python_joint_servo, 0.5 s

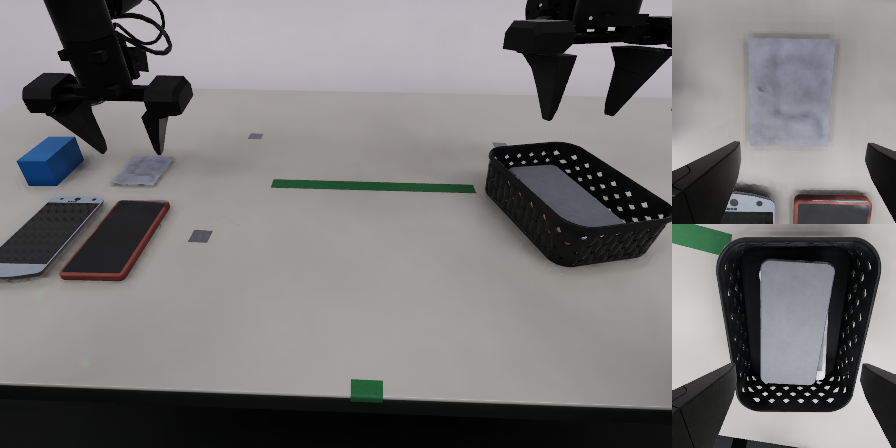R joints 10 121 95 -73 0 -2, 355 -257 138, -14 -3 -99, 22 -97 0, 79. L joints -5 118 79 -40 1 -4, 405 299 57, 11 1 -99, 0 -100 -1, 76. Camera -100 10 302, 81 1 -59, 2 -100 1
right.servo_j([0.169, 2.114, 1.651, -1.278, 0.003, -0.032])
right.gripper.move(0.079)
left.servo_j([-0.089, 2.068, 1.377, -0.702, 0.013, -0.073])
left.gripper.move(0.076)

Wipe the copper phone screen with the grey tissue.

right.gripper.move(0.080)
left.servo_j([-0.066, 2.268, 1.692, -0.904, 0.021, -0.047])
